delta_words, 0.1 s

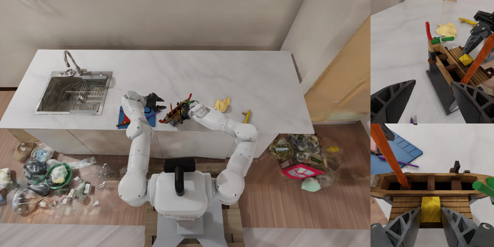R -48 1232 760, -48 75 46, 69 -1 73, 24. L -171 1190 808, 75 60 28, 35 0 -94, 49. Camera 1351, -2 88 48, 100 2 0

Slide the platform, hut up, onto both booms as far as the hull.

R left 1 up 1 tipaway 0 open 14 L left 7 down 1 near 1 tipnear 4 ccw 6 tipleft 3
